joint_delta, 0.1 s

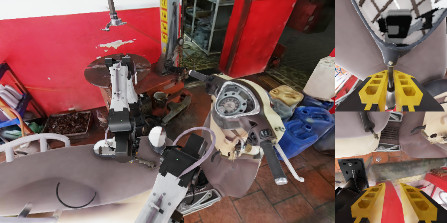R joints 41 44 49 -80 8 -51, 116 -238 150, 29 7 -95, 95 2 30, 28. L joints -102 105 73 -61 0 115, -64 -4 52, 1 4 -100, 59 80 3, 10. Camera -31 -416 718, 22 68 -70, 95 -31 0

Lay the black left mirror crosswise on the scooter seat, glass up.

R500500500500500500501 L492499491509514512490
